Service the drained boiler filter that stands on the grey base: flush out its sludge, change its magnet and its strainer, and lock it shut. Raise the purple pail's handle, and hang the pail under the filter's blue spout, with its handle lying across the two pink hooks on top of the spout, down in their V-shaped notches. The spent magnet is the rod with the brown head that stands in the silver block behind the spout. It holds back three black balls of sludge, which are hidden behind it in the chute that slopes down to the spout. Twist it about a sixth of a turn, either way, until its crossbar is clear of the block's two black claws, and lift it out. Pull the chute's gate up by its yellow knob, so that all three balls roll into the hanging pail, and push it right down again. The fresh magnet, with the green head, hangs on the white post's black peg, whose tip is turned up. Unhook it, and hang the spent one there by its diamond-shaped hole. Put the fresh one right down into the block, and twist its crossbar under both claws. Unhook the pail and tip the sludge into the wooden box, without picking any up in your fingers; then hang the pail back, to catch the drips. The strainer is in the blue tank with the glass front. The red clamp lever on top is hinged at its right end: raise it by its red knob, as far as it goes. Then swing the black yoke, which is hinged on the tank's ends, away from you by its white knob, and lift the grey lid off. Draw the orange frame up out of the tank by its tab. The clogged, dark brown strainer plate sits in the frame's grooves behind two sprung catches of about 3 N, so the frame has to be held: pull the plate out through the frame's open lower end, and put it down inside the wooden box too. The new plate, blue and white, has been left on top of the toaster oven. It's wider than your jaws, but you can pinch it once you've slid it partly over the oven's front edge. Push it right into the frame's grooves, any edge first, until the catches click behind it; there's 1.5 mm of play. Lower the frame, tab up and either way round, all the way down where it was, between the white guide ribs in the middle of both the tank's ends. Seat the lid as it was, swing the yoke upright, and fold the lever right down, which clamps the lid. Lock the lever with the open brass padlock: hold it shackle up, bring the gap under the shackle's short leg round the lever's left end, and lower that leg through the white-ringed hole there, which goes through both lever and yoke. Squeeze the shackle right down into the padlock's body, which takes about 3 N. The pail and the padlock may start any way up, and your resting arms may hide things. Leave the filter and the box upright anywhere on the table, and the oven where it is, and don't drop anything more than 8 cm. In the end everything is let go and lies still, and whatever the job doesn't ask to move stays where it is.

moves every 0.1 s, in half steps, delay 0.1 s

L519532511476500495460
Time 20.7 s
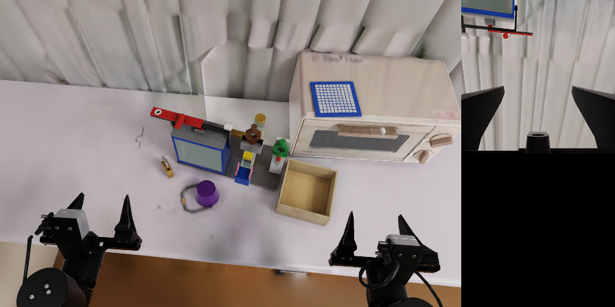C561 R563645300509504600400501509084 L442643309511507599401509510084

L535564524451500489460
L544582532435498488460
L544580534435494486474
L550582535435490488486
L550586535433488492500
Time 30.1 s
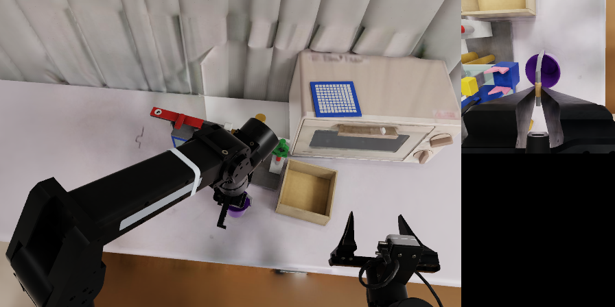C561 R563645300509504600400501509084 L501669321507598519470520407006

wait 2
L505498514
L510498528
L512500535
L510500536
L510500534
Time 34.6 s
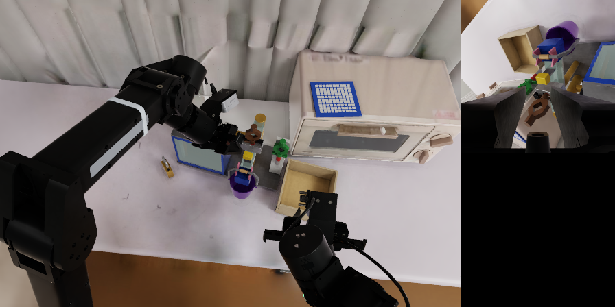C561 R536658306510558581401500513034 L502655339563577498437553557029

L518474527556562469500
L518474527558560467500
L520474531560558465500
L520474531562558465500
L520476529560554465500
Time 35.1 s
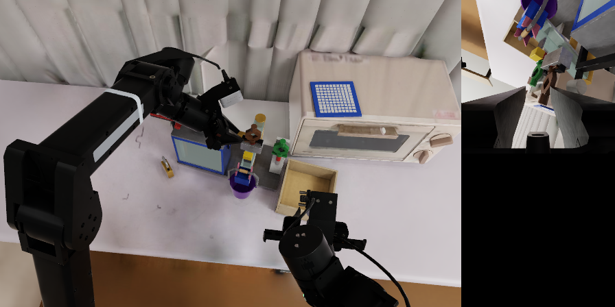C561 R536658307510558581401500513034 L504652346578563496482529594029

L517476525558550465500
L513480511537532476500
L510486499515516487500
L508488496504508492500
L506490496500504494500
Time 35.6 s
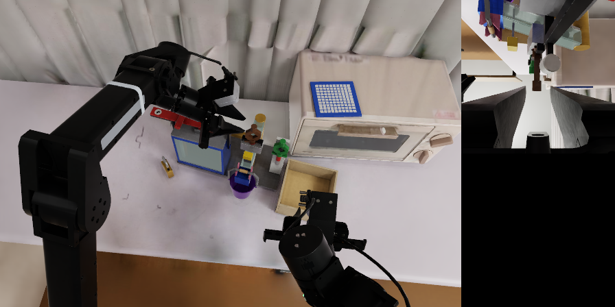C561 R536658307510558581401500513034 L506649350585552492509501600029

L506492496500504494500
L506490498
L504492498
L502496498
hold
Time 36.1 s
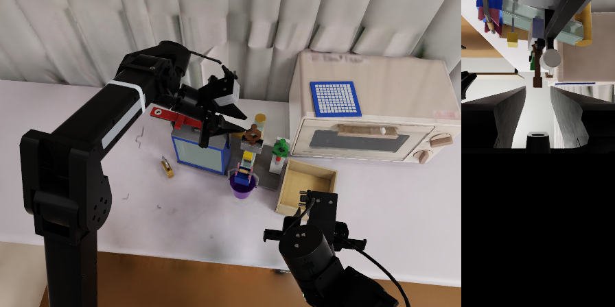C561 R536658307510558581401500513034 L507648350586549491511501599029

hold
hold
L514508497
L528514496
L536518496
L534518498
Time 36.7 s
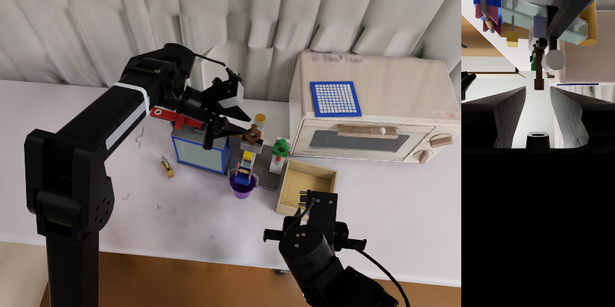C561 R536658307510558581401500513034 L510649349587549490511501599029

L516514503
L504508504
L498504504
L498504504
L498504504500496504471
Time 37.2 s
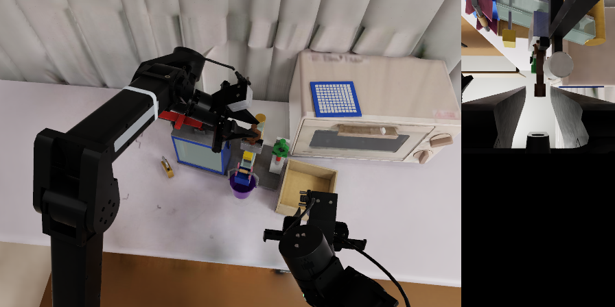C561 R536658307510558581401500513034 L513651349587548489512501599029

L498504504500496504471
L498502502500498502483
L498500502500500502489
L498500502500500502489
L500500500500500500489
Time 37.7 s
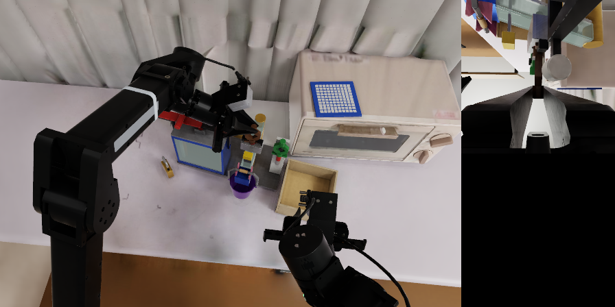C561 R536658307510558581401500513034 L513651349586549490510501599012

L500502502500482500490
L500500504500466500490
L500500506498456502490
L500500508496452500490
L500500508496450498490
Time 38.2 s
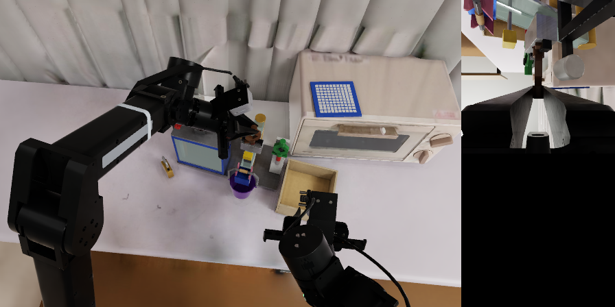C561 R536658307510558581401500513034 L513651349587550508492499600012

L498500508494450498490
L498500508494452498490
L498500508496452498490
L498500508496454498490
L496500506496454498490
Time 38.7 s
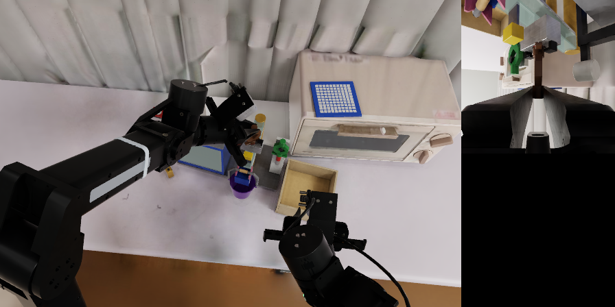C561 R536658307510558581401500513034 L513651350577550540453500589012

L496500506498470498490
L498500504498486500490
L498500504
hold
L498474502
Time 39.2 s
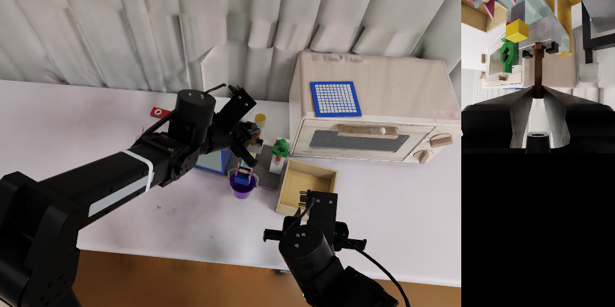C561 R536658307510558581401500513034 L513651350572550549443501582012

L498446502
L500424500
L500418500
L500428498
L500432498
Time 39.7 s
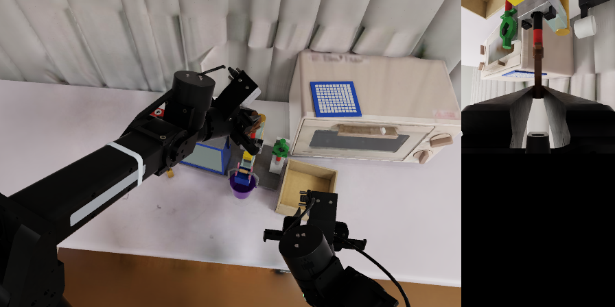C561 R536658307510558581401500513034 L512639351571551549442501582013

R479502523488504503500 L469462492498508492490
R458506546476508505500 L439488485493516484490
R438508568465510512500 L417502479497520490490
R432512572457512514500 L414496471504522498490
R430516572453512515500 L414492473510524501490
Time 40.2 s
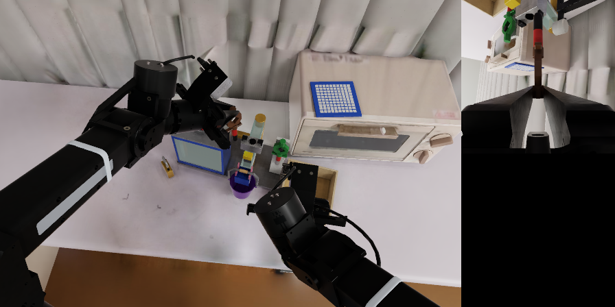C561 R526658320513572568402499519034 L498634348576549542449506586013

R432518568451512513500 L411500481512522501490
R435520564451512511500 L421508490510522499490
R437518562450512509500 L436508496508522496490
R450520543458510506500 L468500498506516494490
R463518526464508506500 L494494494506510496490
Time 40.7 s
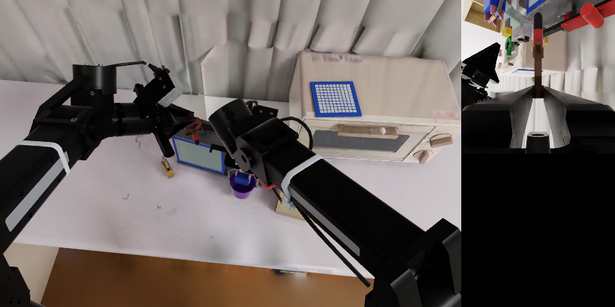C561 R509660338510591540404498528034 L479637347581547535459502591013

R482514507476504503500 L508488496506506496490
R496512496488502501500 L506490498504504496490
R501510490494500498500 L506490498
R500510494 L506488496
R500510494 L504490498
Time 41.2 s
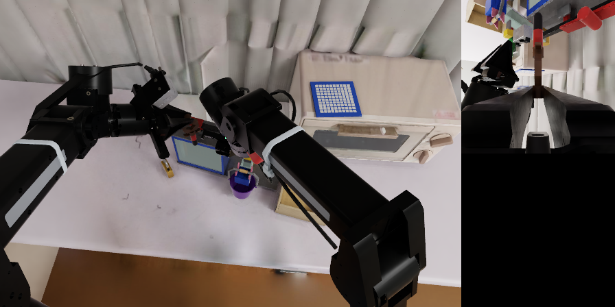C561 R507660340510594532405500530034 L480636346582546534461502592013

R500510494 L502494500
R500508494
R500506496
R500504496
hold
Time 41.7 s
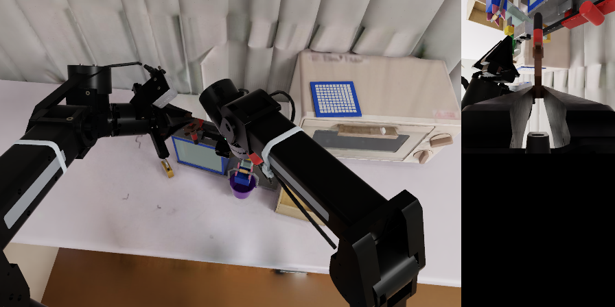C561 R507661339510594531405500530034 L480635346583545534461501592013

hold
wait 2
R502524508
R507546518
R505536516
R503512512
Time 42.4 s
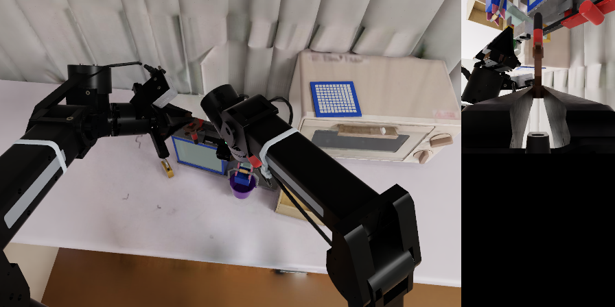C561 R508667340511595530405501531034 L480635346583545534461501592013

R498494506
R498494504
R498496504502500500466
R498496504502500500466
R500496504502500500479
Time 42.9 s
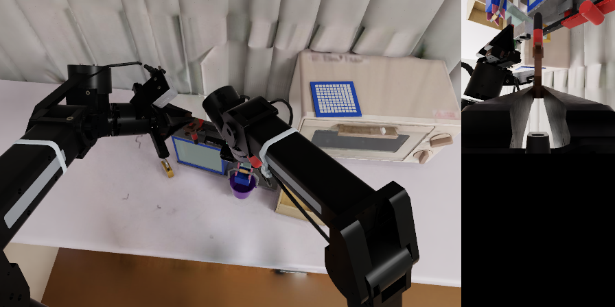C561 R508668341510595530405500531021 L480635346583545534461501592013

R502496502502500500481
R502496502502500500481
R502496502502500500481
R502484504
R502472506
R502462504
R502460504
R502472504
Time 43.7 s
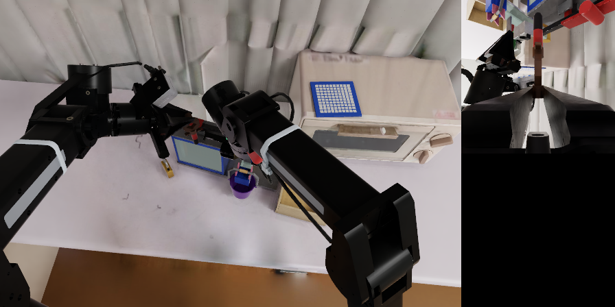C561 R508664341510595530405500531020 L480635346583545534461501592013

R502486504
R502488506
R502488506
R502488504
R502488504
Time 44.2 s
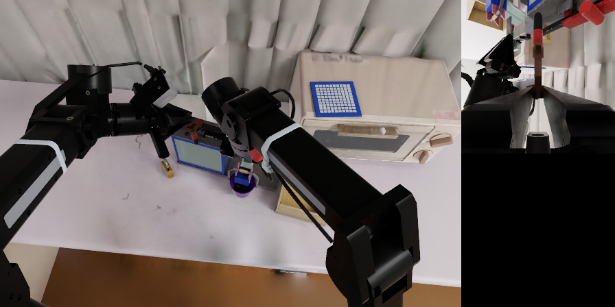C561 R508663341510595529405500531020 L480635346583545534461501592013

R502490506
R502490506
R502490506
R502492504
R502492504
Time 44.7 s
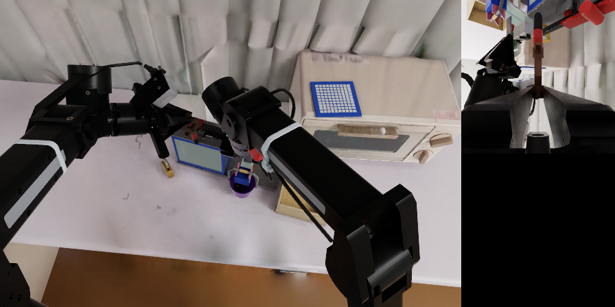C561 R508663341510595529405500531020 L480635346583545534461501592013

R502492504
R502492504
R502492504
R502494504
R502492504
R502494504
R504494504
R502494502
R502494502
R502494502
R502496502
R504496502
R502496502
R502496502
R502496502
R502496502
R502496502
R502504498
R500512494
R500518496
R500526496
R500534496
R500540496
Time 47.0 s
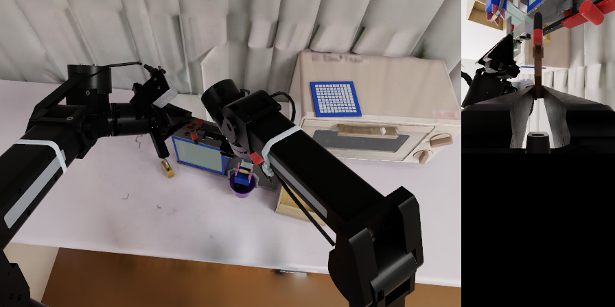C561 R508663341510594532405500530020 L480635346583545534461501592013

R500548496
R500554496494500500490
R500554496492500500490
R500552496490502501490
R500552494490502501490
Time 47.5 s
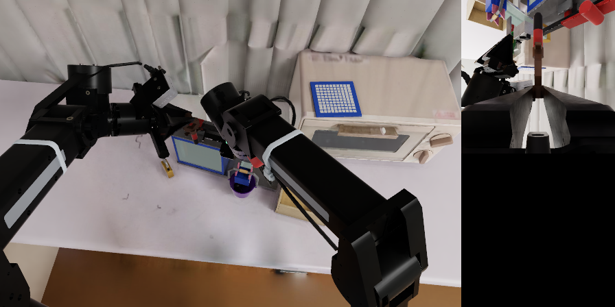C561 R508663341510593535405500530020 L480635346583545534461501592013

R500552494490502501490
R500552494490502501490
R500552496490502501490
R500546496490502503490
R498532494492500502490
R498516494494500502490
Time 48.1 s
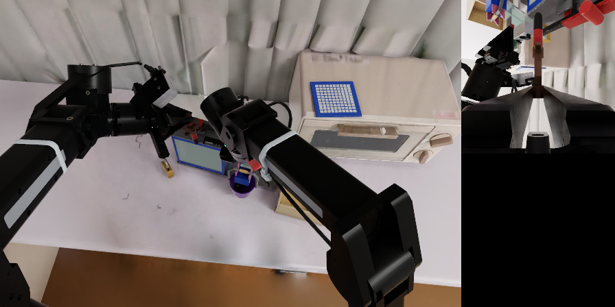C561 R508668341511594533405501530020 L480635346583545534461501592013

R498510496
R498510496
R498508496
R498508496
R498510496
R498508496
R498508496
R498508496
R498510496
R498510496
R500504498496500502514
R500498500496500502513
R500498500496500504511
R485498483492498506500
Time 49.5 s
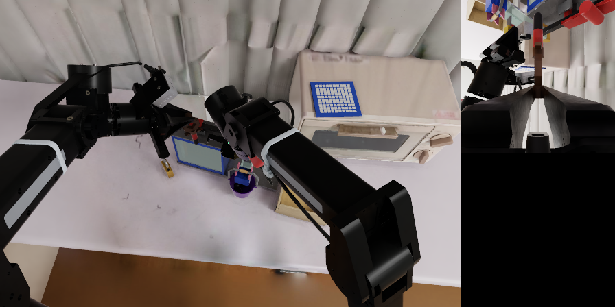C561 R511668344513593534405502531032 L480635346583545534461501592013

R480476473492498506500
R478450465490498507500
R492440464500498504496
R510446465508500504500
R534450468524502497500
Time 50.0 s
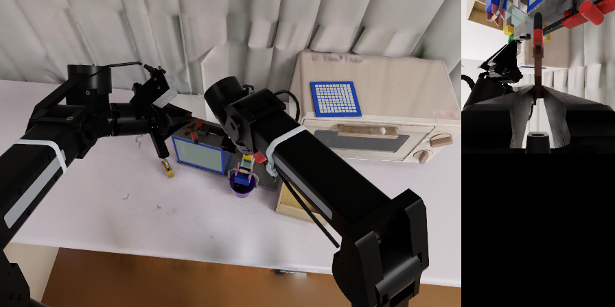C561 R513658342515591539405502532029 L480635346583545534461501592013

R551448473538504494500
R545460483540502492500
R532476494538500492500
R516518505524492495500
R509542518514488499500
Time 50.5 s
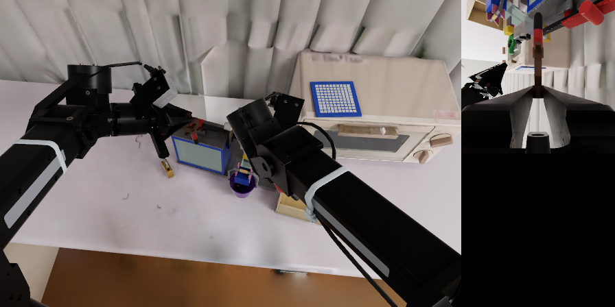C561 R527651341527572563407503536029 L480635346583545534461501592013

R495534512504488506500
R482514501498490508500
R471506490494490508500
R473508487492492508500
R473508487492492508500
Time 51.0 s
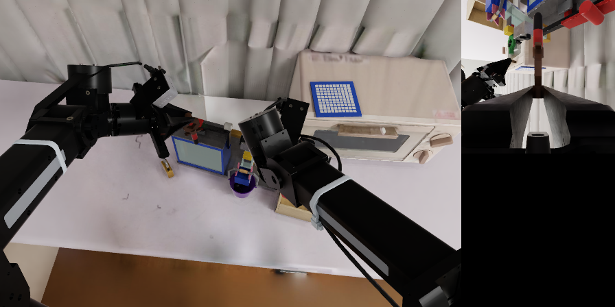C561 R529654344527569567406503535029 L480635346583545534461501592013

R473508487492492508500
R479508489494494508500
R488502493496498506500
R494500496
R496500498
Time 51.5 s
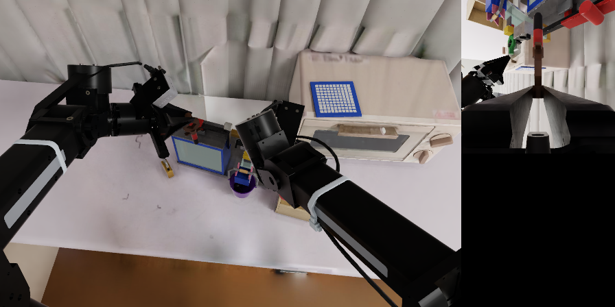C561 R526656342523572565405501532029 L480635346583545534461501592013

hold
hold
hold
R503508510
R505518518
R507524524502498500500
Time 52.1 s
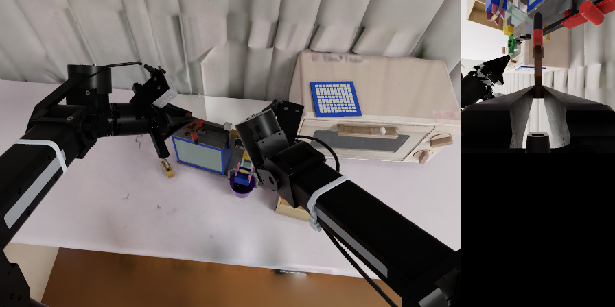C561 R526656343522572566405500532029 L480635346583545534461501592013

R507526522
R505518512
R504512504
R502508500
R502508500
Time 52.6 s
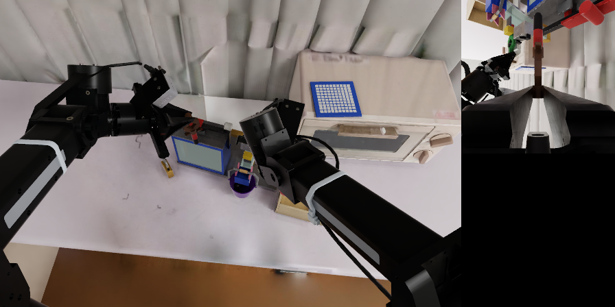C561 R527659346521571567405499531029 L480635346583545534461501592013

R502508500
R502508500
R502508500498500498471
R502506500498500498471
R502502500500500500485
R502502498500500500488
R502502498500500500488
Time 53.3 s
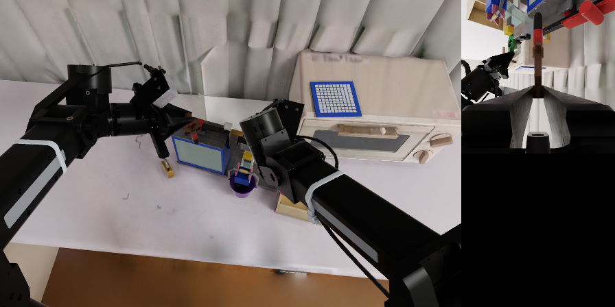C561 R527659347521571567405500531013 L480635346583545534461501592013

R500502498498500500488
R500488498
R500476498498498500490
R502478500
R500482504
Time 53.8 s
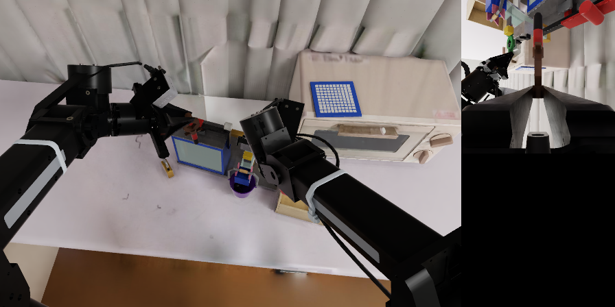C561 R527659346521573565405501530013 L480635346583545534461501592013

R498488502
R496488500
R496490496
R494490492
R493494486
R493494482
